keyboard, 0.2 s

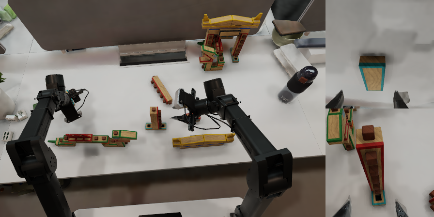R 36 746 364, -83 55 9, 12 3 99, 44. L -459 845 479, -24 87 42, -86 0 -51, 49. Camera 903, -2 89 46, 100 2 0

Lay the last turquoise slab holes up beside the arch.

L> a1 f2 w1
